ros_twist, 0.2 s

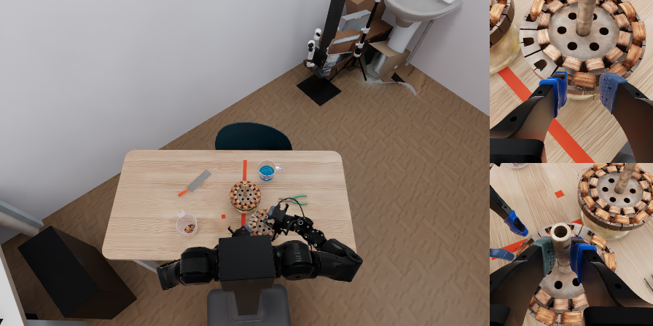R 224 -92 171, 41 71 -58, 87 -49 1, 14. L 178 -30 112, 52 -63 -58, -77 -64 1, 31. Camera -161 -8 1370, 48 -1 -88, -6 -100 -2

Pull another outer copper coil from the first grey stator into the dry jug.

right_twist: {linear: {x: 0.000, y: 0.000, z: 0.000}, angular: {x: 0.00, y: 0.01, z: 0.03}}
right_gripper: {position: 0.000}
left_twist: {linear: {x: 0.008, y: -0.017, z: -0.022}, angular: {x: 0.00, y: 0.00, z: 0.00}}
left_gripper: {position: 0.031}
